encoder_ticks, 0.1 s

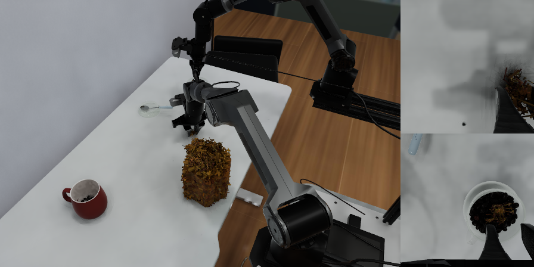R joints 7 137 -99 -2 55 -17, 483 -271 131, 7 1 -100, 40 -92 2, 35. L joints -43 166 -130 1 51 -2, 401 -71 18, 10 -9 -99, -68 -73 0, 23. Camera 39 618 780, 31 -64 -71, -90 -43 0
2128,3608,925,2027,2677,1852,35,1564,3933,565,2064,2628,2030,23

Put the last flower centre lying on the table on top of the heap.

2128,3608,925,2027,2677,1852,36,1561,3811,675,2064,2635,2029,2
